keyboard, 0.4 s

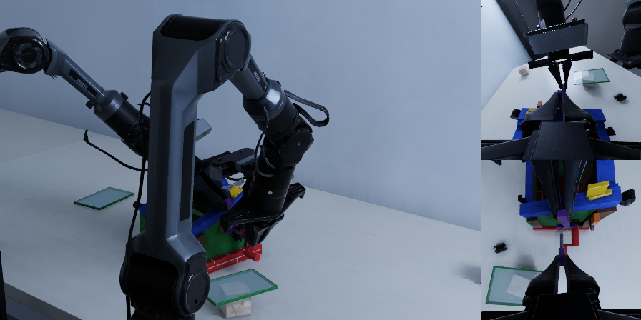R 22 496 1139, -20 91 36, 76 -9 65, 10. L -29 456 1195, 69 35 -64, -72 30 -62, 9. Camera 577, 0 31 95, 100 0 0

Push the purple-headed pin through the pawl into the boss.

R> x10 L> r1 x9
